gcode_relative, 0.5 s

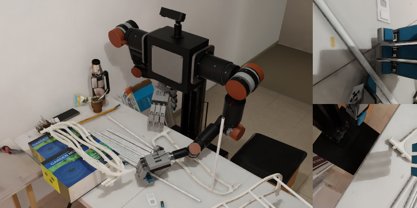R 48 -25 97, -23 -8 -97, -97 8 23, 141, tips -102 -34 149, -163 -200 127, -134 -218 125, -105 -236 123. L 467 204 18, 2 5 -100, 100 1 2, 13, tips -99 73 131, -86 93 120, -60 109 118, -33 121 110. Camera 1417 1106 1380, -62 -55 -56, -67 75 0

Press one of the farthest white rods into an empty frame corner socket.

T1 G91 G1 X-0.3 Y0.1 Z0.1 A0.0 B0.0 C0.0 S141.8
T2 G91 G1 X0.0 Y-0.8 Z-3.0 A-0.2 B0.0 C-0.1 S13.8
